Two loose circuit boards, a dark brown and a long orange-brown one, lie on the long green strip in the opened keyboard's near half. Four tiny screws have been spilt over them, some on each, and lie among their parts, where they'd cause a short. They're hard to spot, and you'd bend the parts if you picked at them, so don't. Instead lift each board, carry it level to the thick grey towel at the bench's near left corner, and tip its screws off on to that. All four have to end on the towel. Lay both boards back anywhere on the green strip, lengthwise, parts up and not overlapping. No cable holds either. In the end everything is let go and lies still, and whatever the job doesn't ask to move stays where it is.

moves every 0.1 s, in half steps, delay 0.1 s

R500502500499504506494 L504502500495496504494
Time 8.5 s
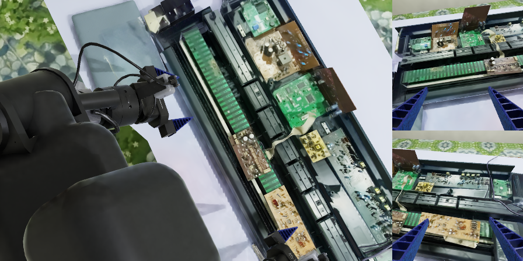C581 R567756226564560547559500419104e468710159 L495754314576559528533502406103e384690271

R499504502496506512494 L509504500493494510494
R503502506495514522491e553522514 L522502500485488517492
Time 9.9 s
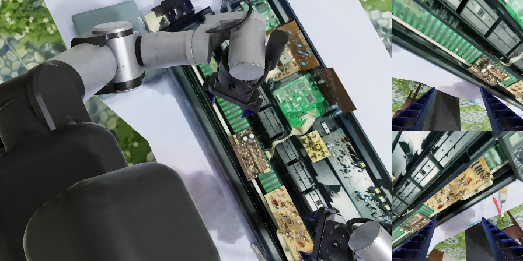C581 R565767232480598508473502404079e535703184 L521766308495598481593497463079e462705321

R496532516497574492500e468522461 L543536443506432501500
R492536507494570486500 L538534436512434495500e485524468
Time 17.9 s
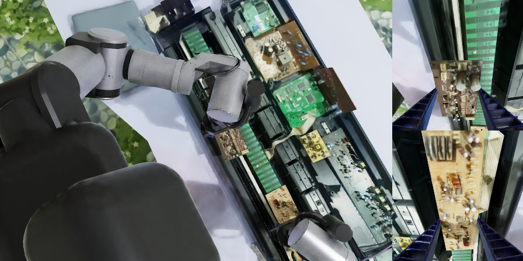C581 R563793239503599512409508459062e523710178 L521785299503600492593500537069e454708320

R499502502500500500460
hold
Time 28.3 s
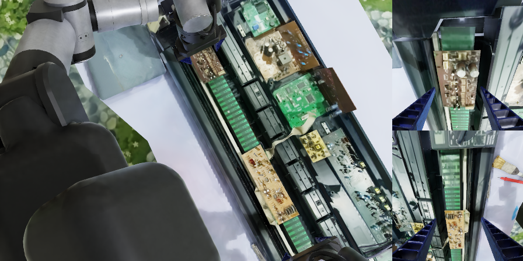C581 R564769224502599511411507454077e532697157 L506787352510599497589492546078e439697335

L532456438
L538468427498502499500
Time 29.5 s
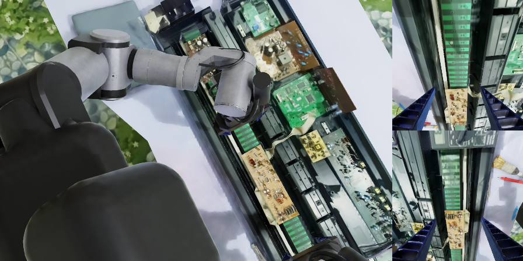C581 R564769224502599511411507454077e532697157 L532779298514599492588492546078e458708318

L548500403
L548502403497500501500
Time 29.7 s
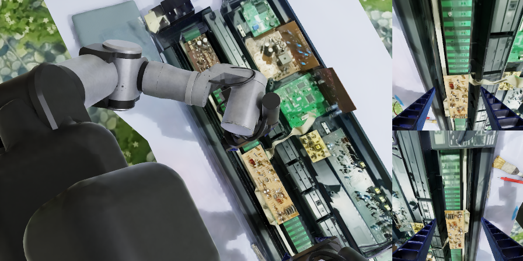C581 R564769224502599511411507454077e532697157 L537778288514599491589492546078e463709312

L542500414497500501500
L535500428498502499500
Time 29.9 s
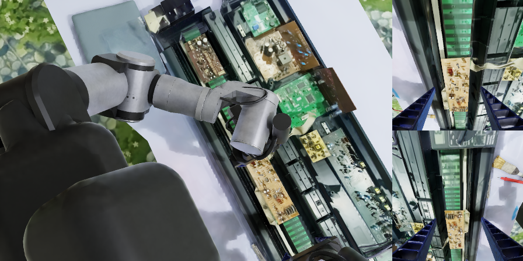C581 R564769224502599511411507454077e532697157 L542779278514598490589492546078e469709307

L524500454
L516500470e522486500
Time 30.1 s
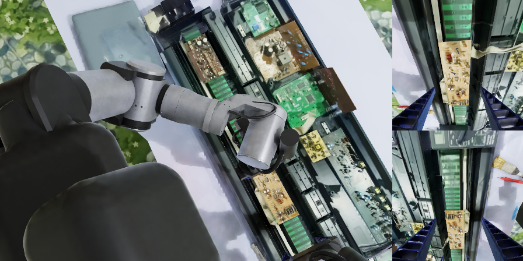C581 R564769224502599511411507454077e532697157 L545778271514598489589492545078e473709303

L506502489e512488511
hold
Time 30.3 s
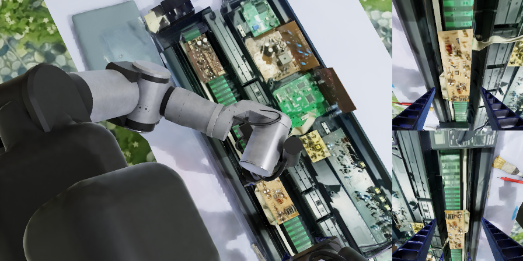C581 R564769224502599511411507454077e532697157 L547778268515598489589492545078e475708303

L499502506
hold
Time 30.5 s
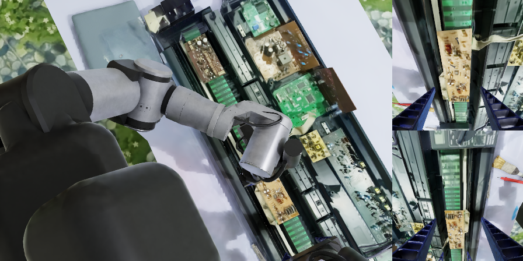C581 R564769224502599511411507454077e532697157 L547778268515598489589492545078e475707303

hold
hold
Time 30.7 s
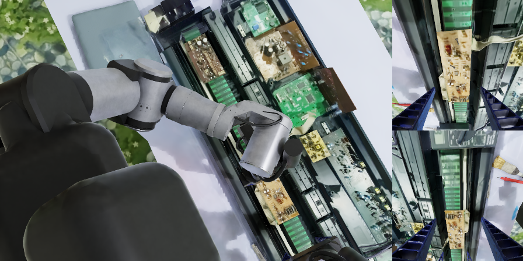C581 R564769224502599511411507454077e532697157 L547779269514598489589492545078e475707303

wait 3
L501510498
L502520496500498500500
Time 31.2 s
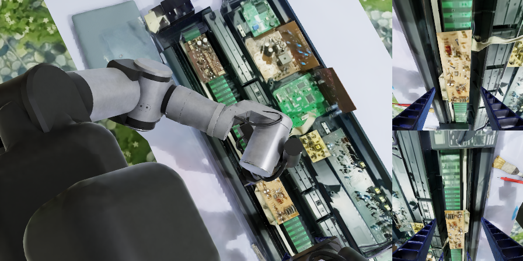C581 R564769224502599511411507454077e532697157 L547779269514598489589492545078e475707303

L501536494500496500500
L502548492498494499500e506496497
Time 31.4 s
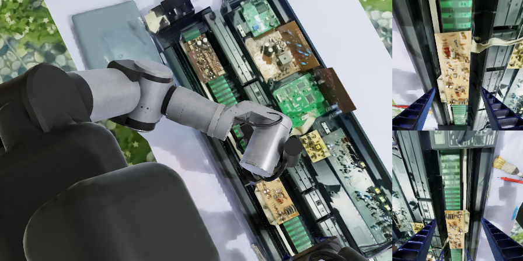C581 R564769224502599511411507454077e532697157 L548781269515598489588491546078e475707303

L499550493e509494500
L499546502
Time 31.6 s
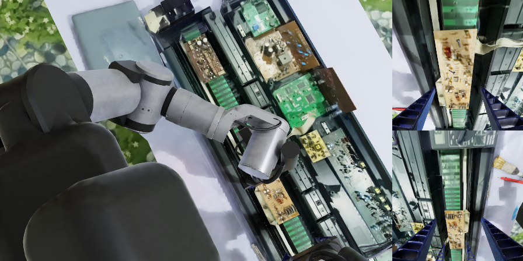C581 R564769224502599511411507454077e532697157 L548786268516598489587492548078e475707302

L498534499
L497526496
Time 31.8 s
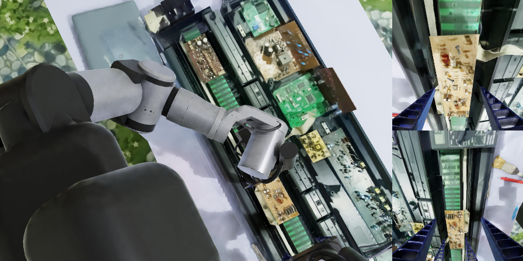C581 R564769224502599511411507454077e532697157 L548790268516598489587491549078e476707302

L499518497
L497512496e512490508
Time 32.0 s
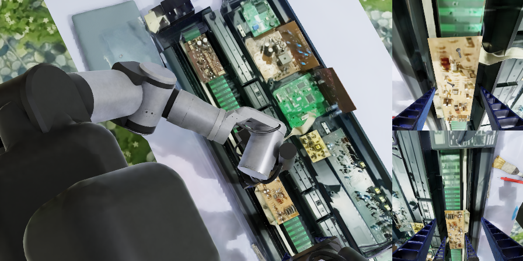C581 R564769224502599511411507454077e532697157 L548793268516598489587492549078e476707301

L498504495500500500460e511490510
L500500504502500501460
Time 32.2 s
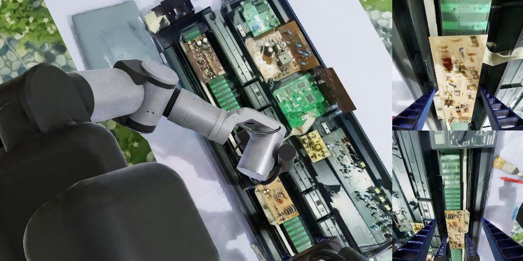C581 R564769224502599511411507454077e532697157 L548793268515598489587492549072e477706302

L500500500500500500460
L500500500500500500460
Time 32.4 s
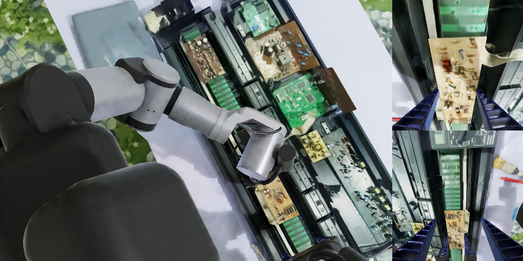C581 R564769224502599511411507454077e532697157 L548793268515598489587492549062e478706302

L501500498500500500460
L498500499500500500460
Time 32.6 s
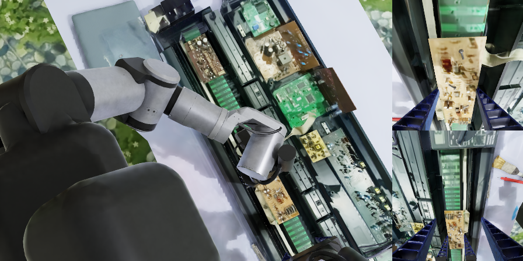C581 R564769224502599511411507454077e532697157 L548793268515598489587492549062e478706302

hold
hold
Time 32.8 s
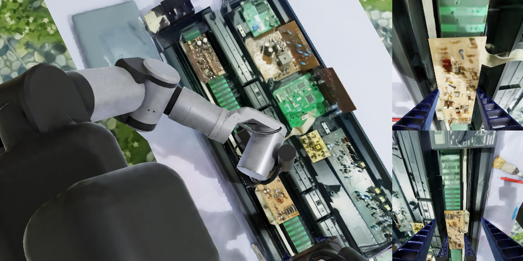C581 R564769224502599511411507454077e532697157 L548793268515598489587492549062e478706302

hold
hold
